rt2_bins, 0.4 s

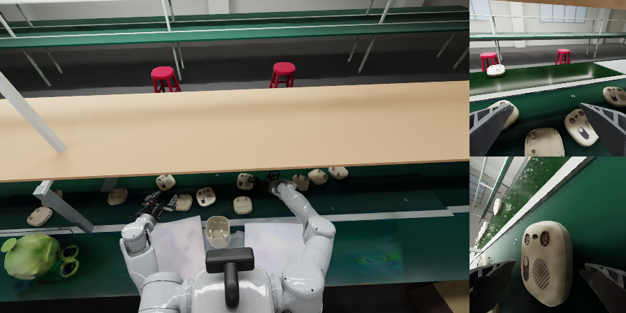R 634 -144 42, 59 64 -50, 2 -63 -78, 78. L 458 301 240, 92 -28 -29, -29 -96 2, 79. Camera -105 -14 1142, 66 -2 -75, -5 -100 -2

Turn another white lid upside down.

0 138 146 127 128 128 128 4 128 128 128 128 128 128 0
